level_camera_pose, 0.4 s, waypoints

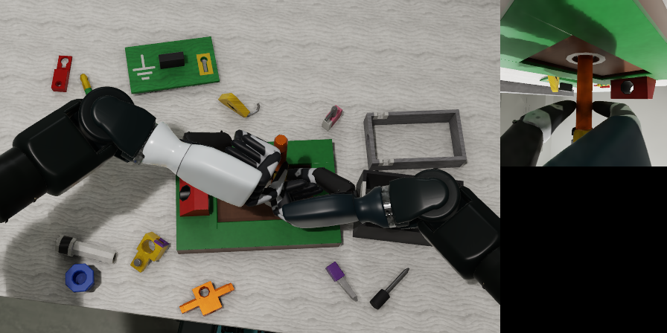R 38 917 300, -66 46 60, -66 2 -75, 16, tips -7 75 199, 0 110 196, -12 80 139, -35 88 135, -57 99 133. L 37 819 301, 71 48 51, 60 -5 -80, 17, tips -15 89 186, -7 160 172, 5 111 123, 28 117 119, 51 127 115. Camera 1006, 0 94 33, 100 0 0
R510729325434546560434502425016t500500500i500500500m500500500r500500500l500500500 L509705325571548551560495420017t500500500i500500500m500500500r500500500l500500500

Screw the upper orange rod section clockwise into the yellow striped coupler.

R509729325434546560434502425000 L509705325571547552561495421037t499493498i500504501
